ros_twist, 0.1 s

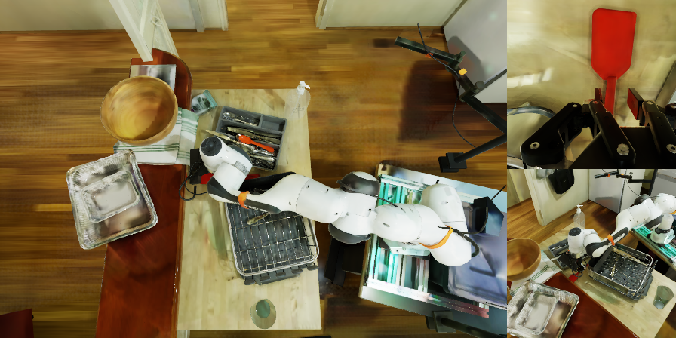R 786 -35 49, 2 0 -100, 29 -96 0, 34. Camera 565 249 1239, 7 -28 -96, -97 -26 0

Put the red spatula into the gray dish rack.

twist: {linear: {x: 0.000, y: 0.000, z: 0.000}, angular: {x: 0.00, y: 0.00, z: 0.00}}
gripper: {position: 0.033}
